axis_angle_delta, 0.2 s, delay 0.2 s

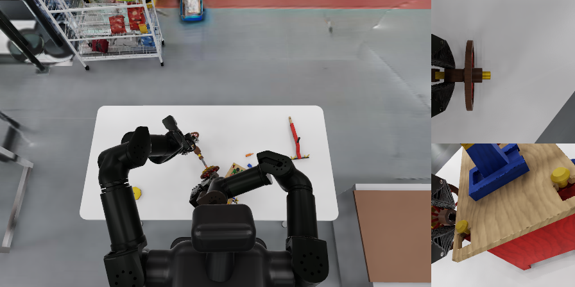R 382 39 67, 65 -12 -75, -45 74 -50, 23. L 546 134 61, 36 -12 -93, 48 -82 29, 18. Camera 29 1 1346, 37 1 -93, 1 -100 -1

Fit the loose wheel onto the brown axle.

right position: 0.4 -0.2 -0.7; rotation: 0.30 0.56 -0.77 0.5; gripper: 0.0
left position: 0.0 0.0 0.0; rotation: -0.50 0.26 0.83 0.1; gripper: 0.0
